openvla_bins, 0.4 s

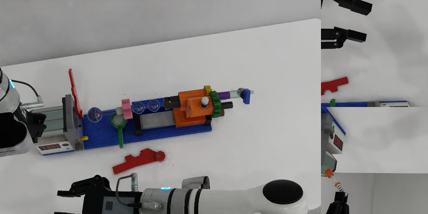R -149 153 563, -94 6 35, -7 93 -35, 25. L -240 56 659, -1 45 89, -99 13 -8, 8. Camera 785, 0 -46 -89

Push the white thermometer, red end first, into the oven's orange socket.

128 128 128 128 128 128 105 128 126 135 128 128 128 0
